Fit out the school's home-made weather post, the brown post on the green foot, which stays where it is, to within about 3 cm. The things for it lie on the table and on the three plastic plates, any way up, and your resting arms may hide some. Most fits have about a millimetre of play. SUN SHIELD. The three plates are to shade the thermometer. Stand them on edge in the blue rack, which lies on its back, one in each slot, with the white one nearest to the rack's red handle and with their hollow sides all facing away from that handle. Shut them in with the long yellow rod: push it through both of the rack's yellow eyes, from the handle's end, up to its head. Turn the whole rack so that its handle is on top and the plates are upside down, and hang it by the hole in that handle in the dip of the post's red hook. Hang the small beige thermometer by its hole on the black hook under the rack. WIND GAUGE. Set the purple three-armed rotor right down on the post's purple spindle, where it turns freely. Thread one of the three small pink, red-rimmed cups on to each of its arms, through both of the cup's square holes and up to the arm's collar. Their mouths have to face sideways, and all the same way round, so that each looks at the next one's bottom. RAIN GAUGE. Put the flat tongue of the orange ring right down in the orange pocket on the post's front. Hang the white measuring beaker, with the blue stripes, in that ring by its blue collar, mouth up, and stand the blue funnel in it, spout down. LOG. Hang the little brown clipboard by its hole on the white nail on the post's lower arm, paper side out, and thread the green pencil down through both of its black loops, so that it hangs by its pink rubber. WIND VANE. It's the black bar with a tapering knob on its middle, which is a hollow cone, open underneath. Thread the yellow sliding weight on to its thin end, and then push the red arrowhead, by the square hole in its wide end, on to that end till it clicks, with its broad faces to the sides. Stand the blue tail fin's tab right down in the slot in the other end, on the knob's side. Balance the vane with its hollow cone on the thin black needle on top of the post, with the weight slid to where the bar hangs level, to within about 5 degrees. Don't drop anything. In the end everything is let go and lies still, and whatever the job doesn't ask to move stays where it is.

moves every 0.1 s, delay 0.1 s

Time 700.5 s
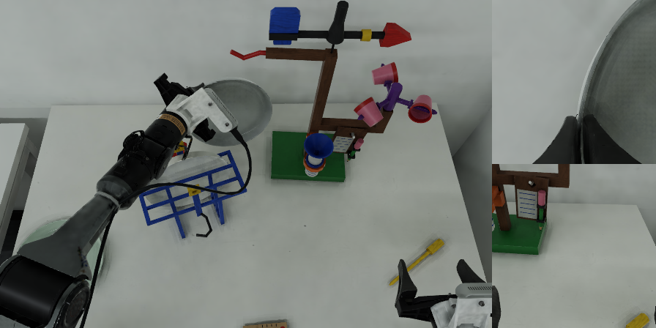C560 R574675302502534594600498499088 L481667389533533588556568453002

L521465483526512513499
L519462480528511510499
L518460478530510507499
L515455473531507500499
L511451470532504493499
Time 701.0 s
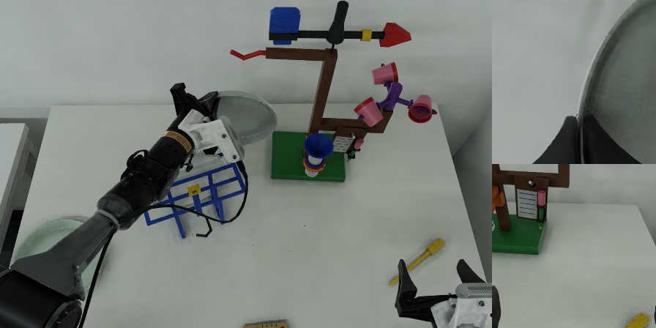C560 R574675302502534594600498499088 L488662380542520588534587464002

L507447467529500485499
L503446465526497480499
L500446464522493477499
L498448462520489476499
L497452467514485477499
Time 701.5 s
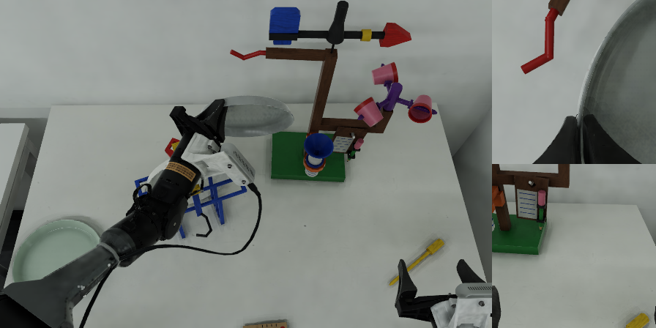C560 R574675302502534594600498499088 L491650367541493591550585484002

L496457472510482479499
L497474483503482484499
L499487492499483489499
L498494495494486494499
L497498496491488498499
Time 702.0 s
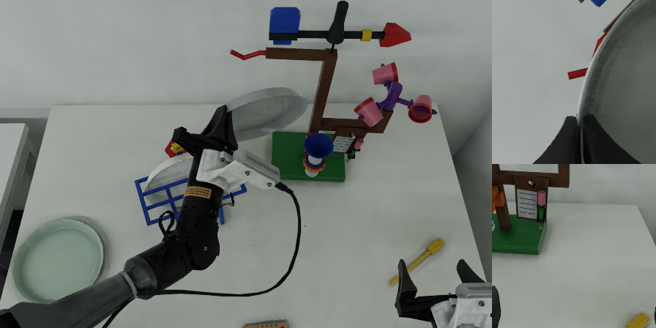C560 R574675302502534594600498499088 L492643358520489597571570494002

L498504497489491504499
L500506497488495507499
L501502499494498507499
L501500499496500507499
L502499499497501507499
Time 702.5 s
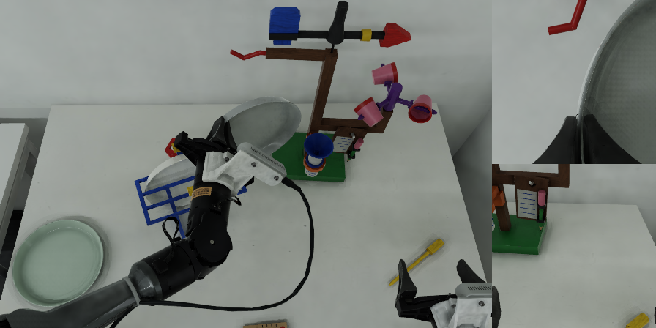C560 R574675302502534594600498499088 L491648355510511599572567485002

L501498499500501507499
L499496501503500507499
L497496502505500507499
L496497502505500507499
L495499503505500507499
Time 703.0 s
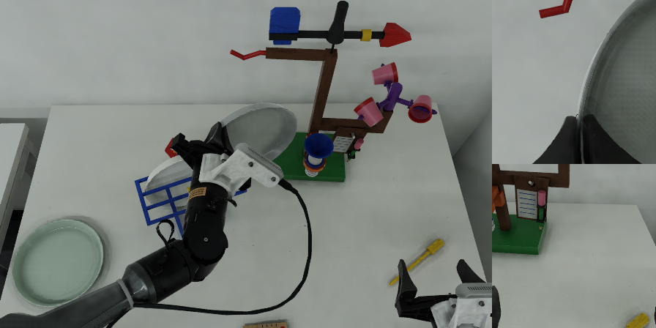C560 R574675302502534594600498499088 L489650354509518598572567481002

L496498504505500507499
L498496504506500507499
L500495505506501506499
L500494505506501506499
L501494505506501506499
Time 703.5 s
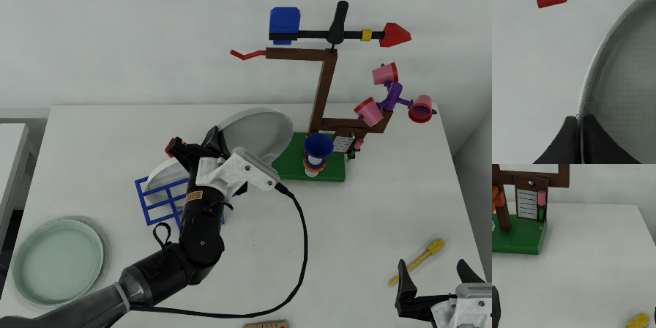C560 R574675302502534594600498499088 L488651353509519598571567481002

L502493505506501506499
L502494505506501506499
L502495504505500505499
L501497503504500504499
L500499502502500502499
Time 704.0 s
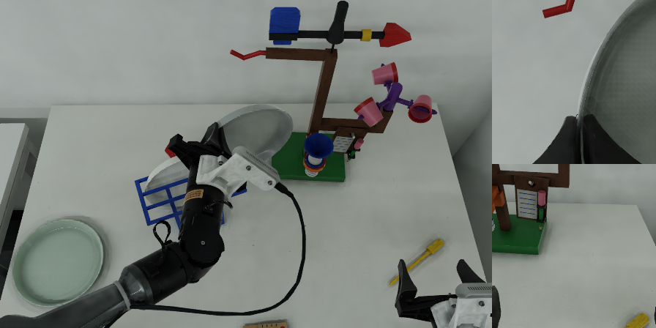C560 R574675302502534594600498499088 L488650354510515598569571483002

hold
hold
hold
hold
L492503500501502500499
L485505499501504499499
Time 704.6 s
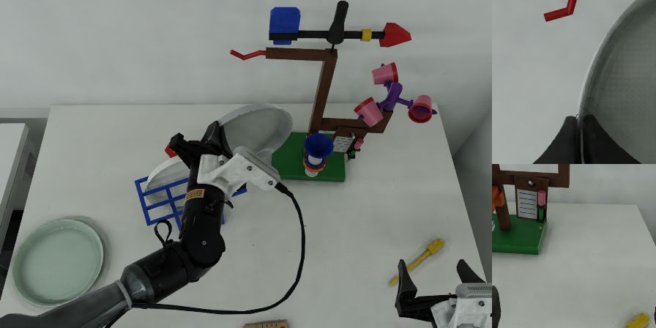C560 R574675302502534594600498499088 L488650355509513599568572484002

L478504495501504499499
L475499491501503498499
L473497488
L471497488
L471498488
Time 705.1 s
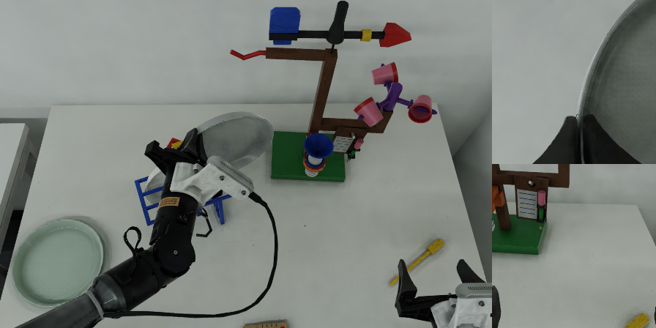C560 R574675302502534594600498499088 L478652353512513598567572482002

L471499489
L481499492
L483501493
L484501494
L483502494
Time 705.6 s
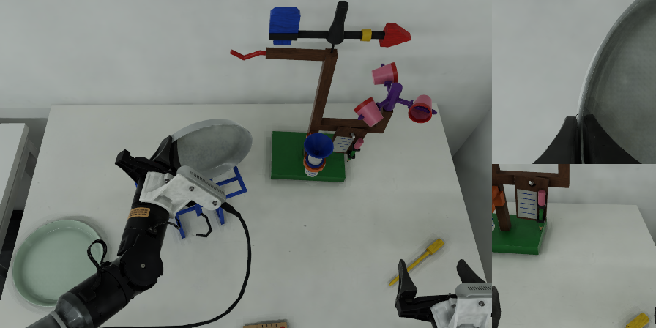C560 R574675302502534594600498499088 L468652349513512598567572482002

L488501496
L490503497
L491503498
L490504499
L491504499
